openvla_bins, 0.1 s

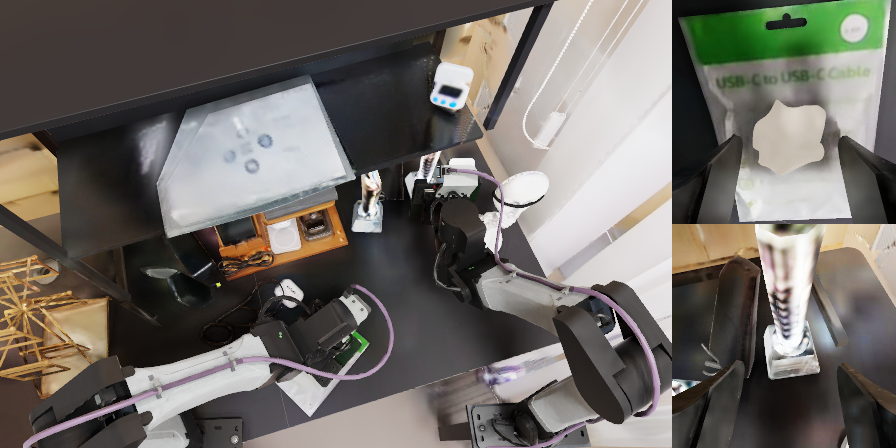R 199 -74 890, -1 -80 60, 100 -2 -1, 65. L -32 247 861, 30 14 94, 70 64 -32, 67. Camera 907, -2 -44 -90

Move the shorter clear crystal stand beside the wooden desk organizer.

128 128 128 128 128 128 190 128 125 122 128 128 128 195
